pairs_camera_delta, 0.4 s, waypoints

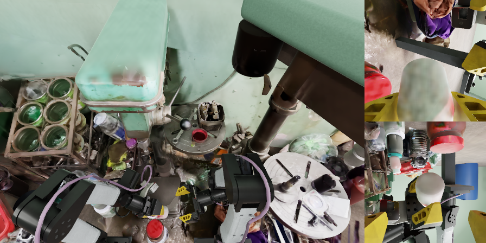R -8 340 741, -91 37 19, 19 77 -61, 83. L -97 367 735, 77 54 35, 61 -45 -66, 46. Camera 1175, 2 -63 -77

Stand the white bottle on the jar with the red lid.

R: position x=+49 y=+2 z=+46 rotation rx=+14.5 ry=-0.5 rz=-18.4 grip=+1 | L: position x=-18 y=+18 z=-25 rotation rx=+4.7 ry=-10.0 rz=+34.7 grip=-46
